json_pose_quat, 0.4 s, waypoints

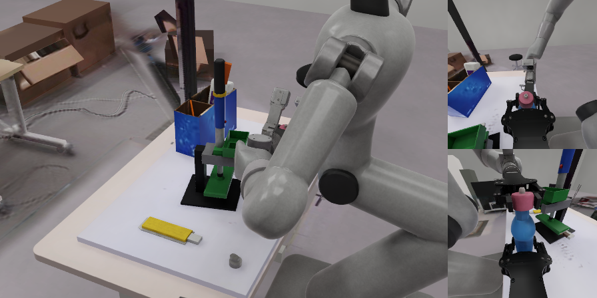R 193 -82 97, 16 97 -17, 99 -16 0, 47. L 196 -75 202, 4 -97 -26, -100 -4 -1, 37. Camera -165 1132 935, 35 -76 -54, -91 -42 0
{"right": {"position": [0.193, -0.082, 0.097], "rotation": [0.417, -0.584, -0.494, -0.490], "gripper": 0.047}, "left": {"position": [0.196, -0.075, 0.202], "rotation": [0.422, 0.569, -0.552, 0.440], "gripper": 0.037}}

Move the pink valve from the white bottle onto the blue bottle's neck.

{"right": {"position": [0.194, -0.082, 0.097], "rotation": [0.417, -0.584, -0.495, -0.490], "gripper": 0.002}, "left": {"position": [0.195, -0.072, 0.195], "rotation": [0.423, 0.570, -0.551, 0.440], "gripper": 0.000}}
